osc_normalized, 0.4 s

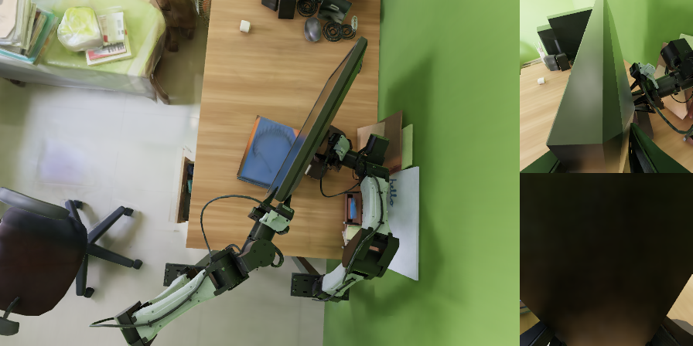R 487 -185 132, 41 80 -45, 89 -46 0, 59. L 300 -46 344, 89 -39 -26, -42 -90 -11, 37. Camera 255 9 1111, 13 1 -99, 7 -100 0

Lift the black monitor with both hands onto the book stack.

[-0.012, 0.011, 0.175, -0.006, 0.011, 0.003, 0.64, -0.005, 0.004, 0.131, 0.022, 0.024, 0.002, 1.00]
